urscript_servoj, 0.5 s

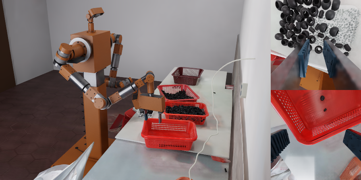R joints 149 -79 -111 -70 28 118 -60, 549 -266 189, 9 2 -100, 97 -21 8, 88. L joints -86 -110 146 -97 38 115 -56, 333 141 47, 20 30 -93, 26 -93 -24, 21. Camera 954 -1673 916, -33 88 -34, 94 35 0
servoj([2.5993, -1.3845, -1.9315, -1.2265, 0.4816, 2.0645, -1.0415]) # right
rq_move(0) # right
servoj([-1.5024, -1.9220, 2.5401, -1.6975, 0.6672, 2.0152, -0.9704]) # left
rq_move(195) # left

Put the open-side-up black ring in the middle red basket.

servoj([2.6014, -1.3908, -1.9403, -1.2214, 0.4757, 2.0631, -1.0418]) # right
rq_move(1) # right
servoj([-1.4856, -1.9080, 2.5402, -1.6861, 0.6649, 1.9793, -0.9861]) # left
rq_move(196) # left
